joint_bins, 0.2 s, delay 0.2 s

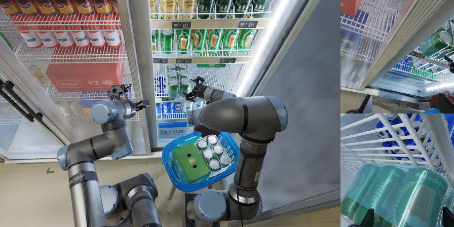R joints -85 -120 -119 26 126 -231, 650 -133 62, 63 64 -45, -78 46 -44, 88. L joints -66 -47 -135 -58 65 -3, 384 110 210, 59 -20 -78, 21 -90 39, 87. Camera -135 -36 984, 54 0 -84, 3 -100 2

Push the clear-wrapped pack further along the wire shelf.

131 124 137 124 126 130 255 128 128 128 128 128 128 253
